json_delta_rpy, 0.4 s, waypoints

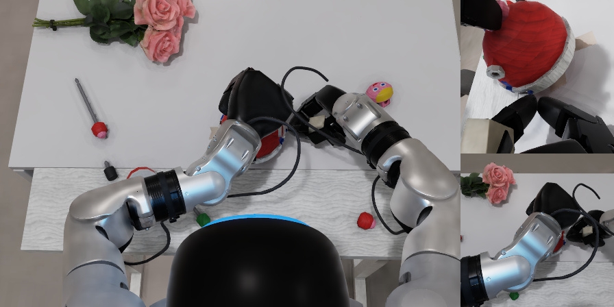R 339 -60 31, -29 79 -53, 85 -4 -52, 0, tips -6 75 122, -10 82 120, -48 36 55. L 337 6 109, 25 15 -96, 67 -74 6, 26, tips 18 67 124, 18 100 129, 51 47 52. Camera -1 2 845, 35 5 -93, -1 -100 -6

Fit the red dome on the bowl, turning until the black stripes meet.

{"right": {"position": {"x": 0.8, "y": 0.6, "z": 0.6}, "rotation": {"roll": -0.3, "pitch": 0.0, "yaw": 0.6}, "thumb": {"thumb_x": 0.0, "thumb_y": 0.1, "thumb_z": -0.1}, "index": {"index_x": -0.3, "index_y": 0.9, "index_z": 0.4}}, "left": {"position": {"x": -4.3, "y": -4.7, "z": 0.0}, "rotation": {"roll": -0.5, "pitch": 1.4, "yaw": -5.6}, "grip": 0.00, "thumb": {"thumb_x": 0.0, "thumb_y": 0.2, "thumb_z": -0.1}, "index": {"index_x": 0.1, "index_y": 0.3, "index_z": 0.1}}}
